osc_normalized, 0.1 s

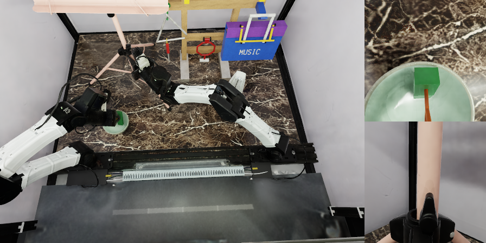R 392 194 221, 75 63 21, 64 -77 2, 19. L 163 283 103, 36 -22 -91, -16 -97 17, 40. Camera -189 -3 878, 38 -1 -92, -4 -100 -1

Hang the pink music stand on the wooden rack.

[0.000, 0.000, 0.000, 0.000, 0.000, 0.000, 1.00, 0.017, -0.008, 0.082, 0.019, -0.037, -0.053, 0.17]
